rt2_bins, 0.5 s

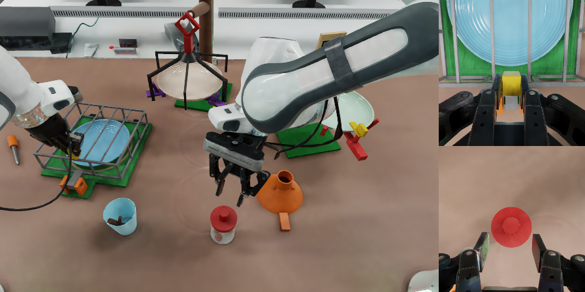R 201 -42 156, -37 20 -91, 50 87 -1, 48. L 362 376 122, 20 -4 -98, -18 -98 1, 21. Camera -134 6 728, 65 -4 -76, -2 -100 3

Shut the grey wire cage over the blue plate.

0 128 128 128 128 128 128 112 125 129 123 128 128 128 255
